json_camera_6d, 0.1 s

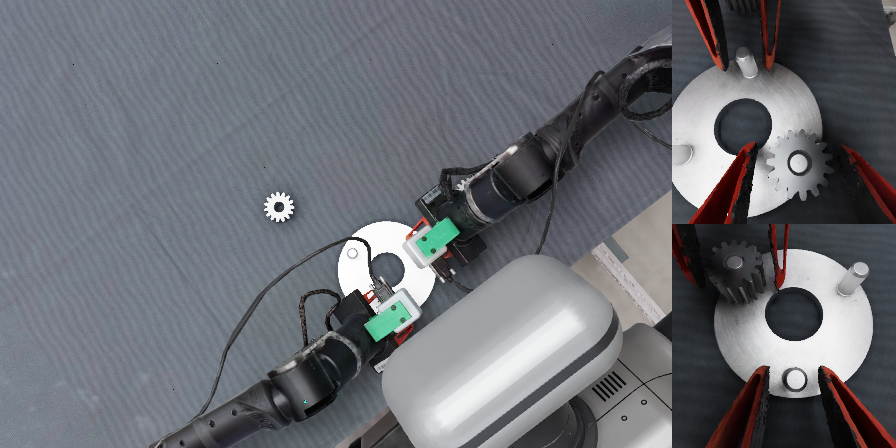R 119 30 1320, -52 42 74, -61 -79 3, 31. L 77 118 1312, 51 -34 79, 60 80 -5, 57. Camera 1344, 0 -6 -100
{"right": {"position": [0.119, 0.030, 1.320], "rotation": [-0.599, 0.434, -0.672, -0.607, -0.795, 0.027], "gripper": 0.031}, "left": {"position": [0.077, 0.118, 1.312], "rotation": [0.617, -0.494, -0.613, 0.596, 0.802, -0.045], "gripper": 0.057}}

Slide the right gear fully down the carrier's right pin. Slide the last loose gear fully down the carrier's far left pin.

{"right": {"position": [0.117, 0.030, 1.318], "rotation": [-0.596, 0.431, -0.678, -0.607, -0.794, 0.028], "gripper": 0.032}, "left": {"position": [0.076, 0.118, 1.312], "rotation": [0.618, -0.497, -0.609, 0.599, 0.800, -0.046], "gripper": 0.058}}
